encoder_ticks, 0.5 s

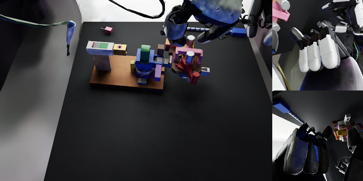R joints -16 -75 124 69 -53 -104, 513 -240 105, -44 78 -44, -88 -28 39, 32, tips 40 101 68, 43 43 73, 23 74 4, 38 72 -10, 49 71 -26. L joints 3 -89 87 129 -41 -29, 468 -71 148, -25 0 -97, 8 -100 -2, 22, tips 34 -96 74, 34 -47 75, 17 -76 7, 31 -76 -4, 42 -80 -24. Camera 138 46 463, 56 0 -83, -4 -100 -3
1867,1191,3460,2828,1447,862,32,40,101,68,43,43,73,23,74,4,38,72,-10,49,71,-26,2080,1037,3041,3515,1586,1714,22,34,-96,74,34,-47,75,17,-76,7,31,-76,-4,42,-80,-24

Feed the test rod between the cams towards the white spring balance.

1861,1176,3421,2509,1569,1127,39,40,101,68,43,43,73,23,74,5,38,72,-9,49,71,-26,2080,1037,3041,3515,1586,1714,28,34,-96,74,34,-48,75,17,-76,7,31,-76,-4,42,-80,-24
